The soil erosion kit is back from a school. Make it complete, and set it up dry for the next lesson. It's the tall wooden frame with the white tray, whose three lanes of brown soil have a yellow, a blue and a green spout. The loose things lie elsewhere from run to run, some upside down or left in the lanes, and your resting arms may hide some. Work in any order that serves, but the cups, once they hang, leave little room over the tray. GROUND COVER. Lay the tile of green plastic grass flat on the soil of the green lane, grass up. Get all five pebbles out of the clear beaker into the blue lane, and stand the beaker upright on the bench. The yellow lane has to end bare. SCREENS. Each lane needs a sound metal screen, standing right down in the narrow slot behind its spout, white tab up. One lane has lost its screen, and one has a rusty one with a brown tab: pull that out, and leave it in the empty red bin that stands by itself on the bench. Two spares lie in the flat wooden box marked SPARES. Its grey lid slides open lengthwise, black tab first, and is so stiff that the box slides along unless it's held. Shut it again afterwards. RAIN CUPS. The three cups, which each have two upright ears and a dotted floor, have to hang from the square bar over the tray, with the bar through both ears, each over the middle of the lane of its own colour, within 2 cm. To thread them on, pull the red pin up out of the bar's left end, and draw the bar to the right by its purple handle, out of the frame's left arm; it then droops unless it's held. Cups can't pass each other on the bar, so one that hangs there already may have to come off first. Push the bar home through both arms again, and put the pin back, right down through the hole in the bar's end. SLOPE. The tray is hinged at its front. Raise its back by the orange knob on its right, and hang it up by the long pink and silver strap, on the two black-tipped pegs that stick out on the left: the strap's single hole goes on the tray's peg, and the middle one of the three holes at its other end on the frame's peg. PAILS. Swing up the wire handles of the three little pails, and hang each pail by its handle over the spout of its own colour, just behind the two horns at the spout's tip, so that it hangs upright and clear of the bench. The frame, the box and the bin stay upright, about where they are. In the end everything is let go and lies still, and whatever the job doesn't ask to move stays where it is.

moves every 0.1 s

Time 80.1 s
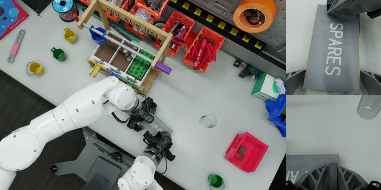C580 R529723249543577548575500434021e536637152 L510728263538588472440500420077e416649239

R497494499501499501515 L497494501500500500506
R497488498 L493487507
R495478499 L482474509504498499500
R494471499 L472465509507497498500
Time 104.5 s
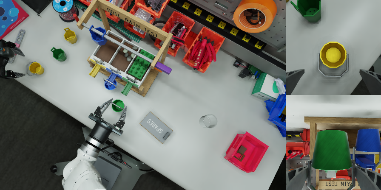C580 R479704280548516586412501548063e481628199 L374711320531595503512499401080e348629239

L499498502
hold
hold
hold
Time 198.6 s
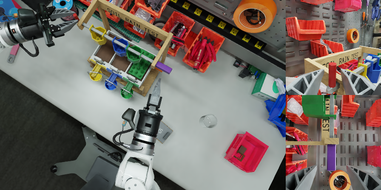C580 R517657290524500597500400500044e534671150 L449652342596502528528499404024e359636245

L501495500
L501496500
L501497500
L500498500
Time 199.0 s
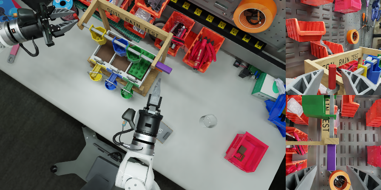C580 R517657290524500597500400500044e534671150 L449651342596501528528499404025e358636245

L493498498
L485499496
L466504493499498501500
L453509490498497502500
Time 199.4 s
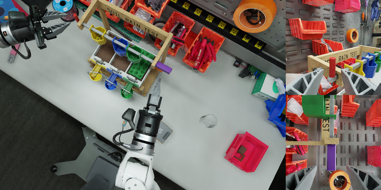C580 R517657290524500597500400500044e534671150 L440652340596502529529498404025e351635241

L445522493494490505506
L446534495491485509506
L448537491490485509508
L449535492490485509505
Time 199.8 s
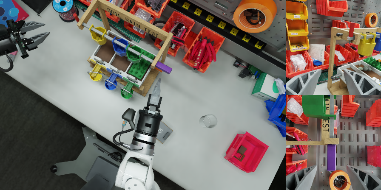C580 R517657290524500597500400500044e534671150 L416668338586520547549492413033e332636228

L449535493490485509507
L450534494490485509505
L450534494490484508507
L450533495491484508505
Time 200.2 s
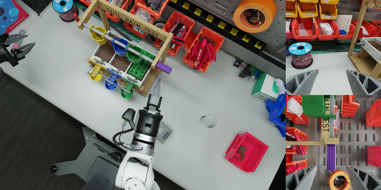C580 R517657290524500597500400500044e534671150 L393685336568541561570489430041e319647216

L452533495491485508507
L452531496491485508505
L451533496491484508505
L449535496491484509500
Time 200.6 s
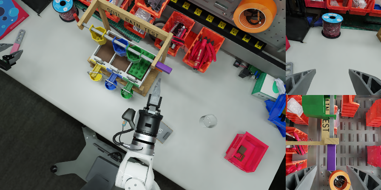C580 R517657290524500597500400500044e534671150 L371701334545559567586491450048e316661209

L450537495491485510500
L451537495491485510500
L460532495492487508500
L466528496493490506500e499491502
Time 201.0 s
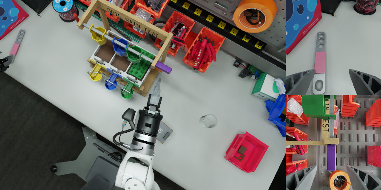C580 R517657290524500597500400500044e534671150 L353714332524571566595497469049e316663207

L477520497495493504500e499489502
L483512499497496504500
L493505500499498502500
L497502500
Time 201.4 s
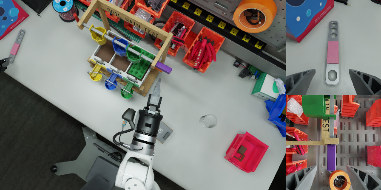C580 R517657290524500597500400500044e534671150 L347718332517574565597500475049e315661207

hold
hold
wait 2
L501507505
L503513510
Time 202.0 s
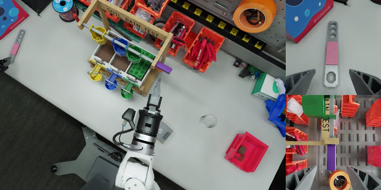C580 R517657290524500597500400500044e534671150 L348720333518574565597499475049e316658209

L502521515
L502527518
L497525513498500503500
L494521506498501504500
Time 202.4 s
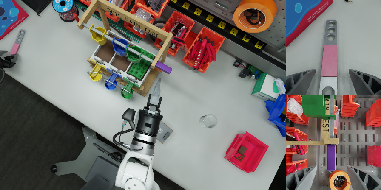C580 R517657290524500597500400500044e534671150 L350728340518574565597499475049e322644219

L496511503499501502463
L497505500499500502463
L499500500500500501477
L501500500500500500487
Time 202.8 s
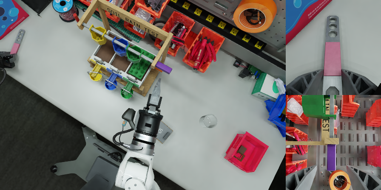C580 R517657290524500597500400500044e534671150 L349730340517574565597500474026e323642221

L500500500500500500487
L500500500500500500487
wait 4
R498494496497498500500 L500492500
R495488493494496500500 L500485500
R487472478489491499500 L515473495505504499490
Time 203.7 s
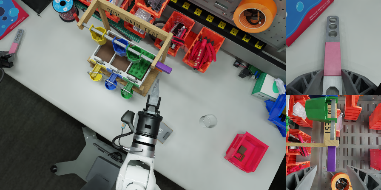C580 R514657288518509598500400509044e536667148 L349726339516575565596502473026e321646218

R478464464483486498500 L530466487510509499490
R473458451484486496500 L551465480515514496490
R468463446485487497500 L562463477519516494490
R461476448483485497505 L561467472519517495490
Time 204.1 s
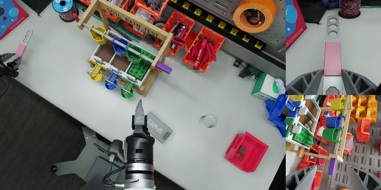C580 R501647268498537593493407537045e539653140 L368713331532559574589509455026e315668203

R460482451482484497505 L557472470518517497490
R468493471484486497500 L556475469517517498490
R476500492487488498500 L556475468517517499490
R484506502490492499500 L555476468517517499490
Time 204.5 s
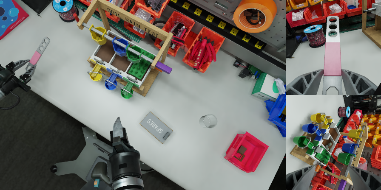C580 R488646257482557580481418554049e539646143 L391702319551538577576522439026e314675193

R491505505494495499500e497489512 L555476468517517499490
R496503503497498500500e499491503 L555478468516517499490
L555478468516517499490
L555478468517517499490
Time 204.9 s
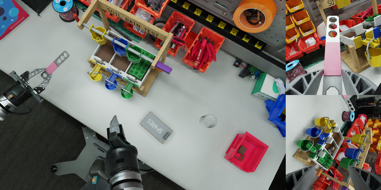C580 R487647258480561577479421557049e538644146 L414691307570518569560539430026e314675192

L556477468517517499490
L556477469516517499490
L556476469517518499490
L555476468518518500490
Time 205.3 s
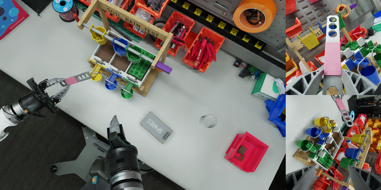C580 R487647258480561577479421557049e538644146 L437681294586501552543556429026e315670202

Re500494496 L549480472515515500490
Re500494496 L532488482510510500490e508482526
R502500499 L533486482511510501490e513520514
L544479477515514500490
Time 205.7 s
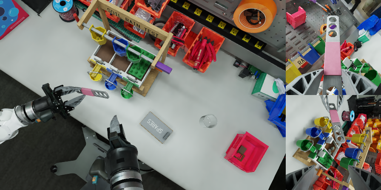C580 R487647258480561577479421557049e538643145 L453675285594495535528570435026e320669212

L543473477514513497490
L535476483511510497490
L523485488507507498490
L515490493505505498490
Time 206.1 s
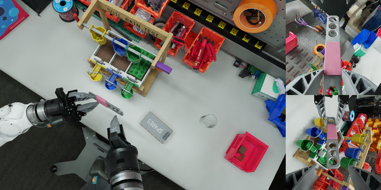C580 R487647258480561577479421557049e538643145 L466668278597488521522578442026e328681216

L507496497503502499490
L502498499
hold
hold
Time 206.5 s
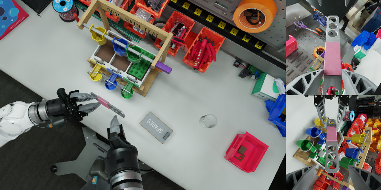C580 R487647258480561577479421557049e538643145 L467667278597487519522579443026e330683217

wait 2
R498505506500499499500
R497510513500498498500
R495517520
R494520524
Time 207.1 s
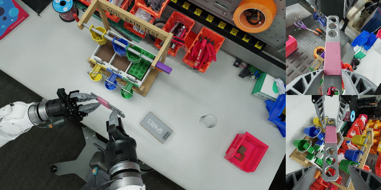C580 R485651264480560577476421556049e537643148 L467667278597487519522579443026e330683217

R494518519
R496513513
R499506506499500500463
R500503502499500500463
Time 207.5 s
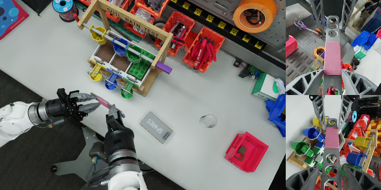C580 R484655268480561577476421557031e537644152 L467667278597487519522579443026e330683217

R500501501500500500476
R500501501500500500487
R500501501500500500487
R500501500500500500487
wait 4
L500499500500501500523
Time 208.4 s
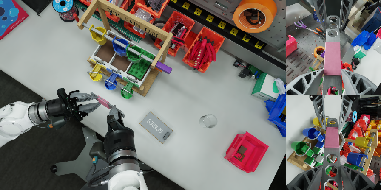C580 R484656268480561576476421557026e537644152 L467667277597487519522579443029e330683217

L500499500500501500523
L500500502500500500516
hold
hold
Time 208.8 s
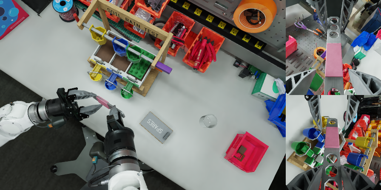C580 R484656268480561576476421557026e537645152 L467667278597487519521579443047e329682217

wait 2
L492501498
L483502496
L474503495493502504500
L470502493486504507500
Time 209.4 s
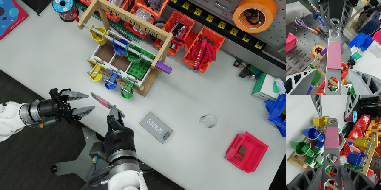C580 R484656268480561576476421557026e537644152 L459667276598491518519574435047e324675215

R499498501501497496490 L486497495482506510500
R498498501501494492490 L504496497477508512500
R497497502502491487490 L510487500476508510495
R496496503504489484490 L510484501476508509495
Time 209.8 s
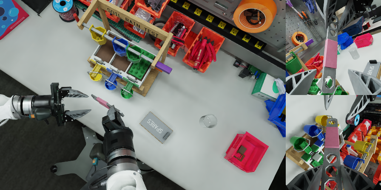C580 R483655269481562576459424551026e536643153 L459668274599512505499547412045e325670219

R494496503504486480490 L509485501481507507495
R493496503504484477490 L508486502485505506500
R493495503505483477490 L506491502489503504500
R494495503505483477490 L504492501493502502500
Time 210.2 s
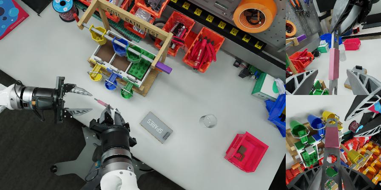C580 R481653270483562576430438535026e535640155 L462664274598520496490528405041e333673227

R494495503505484477490 L502497501497501501500
R493494503505484478490 L501498501
R494496502504487483490
R496497502503491487490
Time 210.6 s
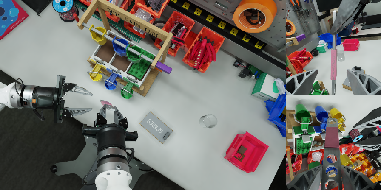C580 R479651271485561578408464511026e534638156 L462663274598521494489525404041e334673228

R496498502502493490490
R495498501501493491490
R498499501501496495490
hold
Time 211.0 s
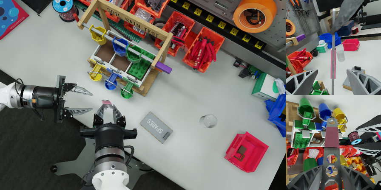C580 R478650271486561578404473503026e534637157 L462663274598521494489526404041e334673228

hold
hold
L508502499499501500500
L516504499
L526506497498501500500
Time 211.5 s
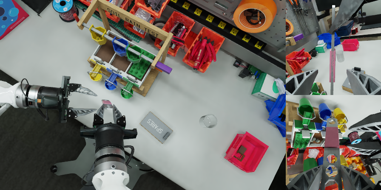C580 R478650271485561578404473503026e534637157 L467665274598521493488524404041e338675230

L532506497
L527504496
L518502498
L508501500500500500460
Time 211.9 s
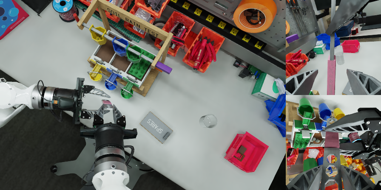C580 R478650271485561578404473503026e534637157 L476667273598521492487524404034e344679233

L503500500500500501460
L500500501500500501474
L500499500500500500491
L500500500500500500491
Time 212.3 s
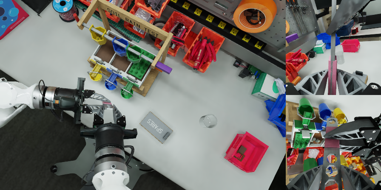C580 R478650271485561578404473504026e534637157 L477667274597522493487524404010e345678233

L500499500500500500491
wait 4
R500500500500500500520
R500500500500500500520
R500500500500500500514
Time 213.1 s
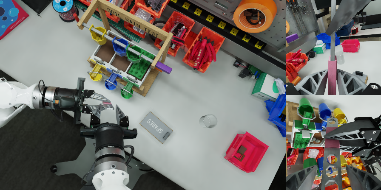C580 R478650271485561578404473503043e534637157 L477667274597522493487524404010e345678234

hold
hold
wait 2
R501496494
R502491488
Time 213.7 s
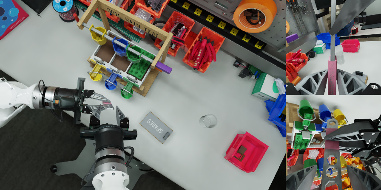C580 R478650269485562577404473503044e534636155 L477667274597522493487524404010e345678233

R506478476501502496500
R509470466501503493500
R509474475503504483500 L497501506500498499491
R511484487504506474500 L494501513499495498491
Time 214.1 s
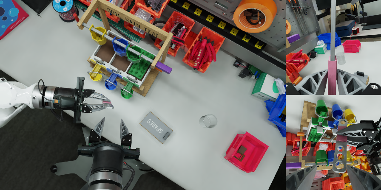C580 R483641259501561579401490509044e534630151 L476666275598520494490524403010e344679233

R507496494501502471500 L486503529498489497491
R508500498499499471500e487468500 L479503542499485497491
R513506506497494472500e490473496 L472504550498484497491
R519510510495491472500 L468502554498483495491
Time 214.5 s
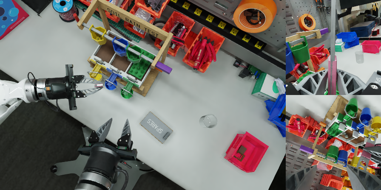C580 R488642260523557579405532504044e530621153 L467667292598515514511521403010e340679229

R523521518493490475500 L464503557498482496491
R522528525492488477500 L463503555498483496491
R525540531490487479500e493485498 L464501555498483496491
R529544535490487478500e489477499 L464502556498483496491
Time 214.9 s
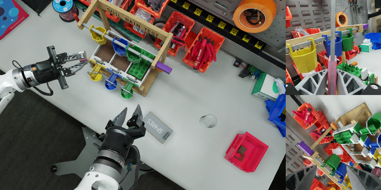C580 R495652272526555579422561484044e529620155 L453667315592509538536517408010e337680227

R535547539490486478500 L465502556498483496491
R536553542490486480500 L467502556498482495491
R536560544490485482500e484489522 L473504557498480494491
R535563543490485484500e479486527 L477506559497478493491
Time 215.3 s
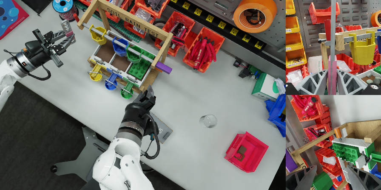C580 R504668287523556580443574465044e525617159 L441668336580505559559513420010e339683227

R537553536491488487500 L494510551497477493491
R530544536494487490500 L509514543497477493491
R525540529495489493500 L527515524497482494491
R521535523495491496500 L531514514498486496491
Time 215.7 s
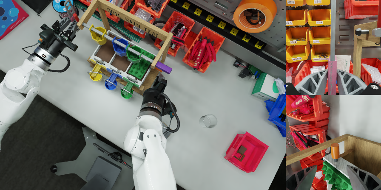C580 R516688303516560578465577447044e519619171 L443673356554500584584503446010e356692231

R514522516497494497500 L526509505499492497491
R510514510498497498500 L517507503499495498491e524509500
R503507505 L506502502500497499491e513505499
R502502502 L502501500
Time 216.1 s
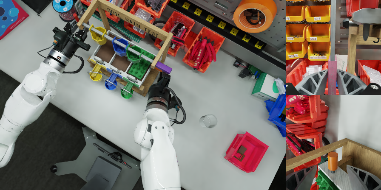C580 R520693306514562577469577444044e518622175 L449676357549500587587500451010e365695232

L498500501
hold
hold
R499506507
R500511513
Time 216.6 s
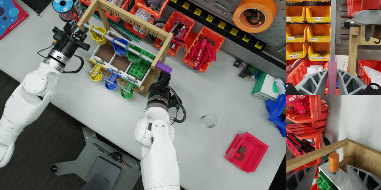C580 R520695308514562577469577444044e517624177 L449675357549500587587500451010e365695231

R501518520
R502521525
R501517520
R501512514
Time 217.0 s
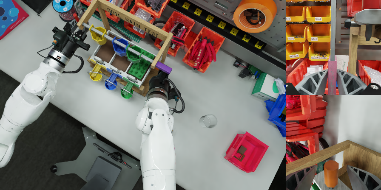C580 R520701316514562577469577443044e513630184 L449675357549500587587500451010e365695231

R501504508501500501473
R500501503501500501473
R499499501500500500484
hold
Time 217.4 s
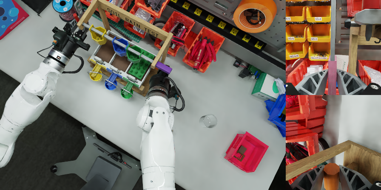C580 R521703317513562577469577444020e512632185 L449676357549500587587500451010e365695231

hold
hold
R499495500504500498507
R499492499507500497500
R498486498511500495500
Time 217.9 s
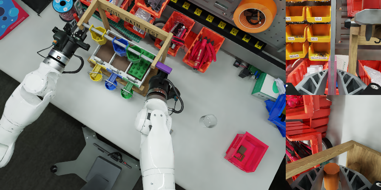C580 R520702317515558580471580448021e513631184 L449676357549500587587500451010e365695231

R498482497513500493500
R497482496514500492500
R497482495514500492500
R496483494514499492500
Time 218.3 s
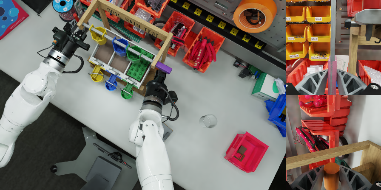C580 R520694316521536591482593467021e518631180 L449676357549500587587500451010e365695231

R496485493514499493500
R497489495510500495500
R498493496506500497500e500500500
R499497498503500498500
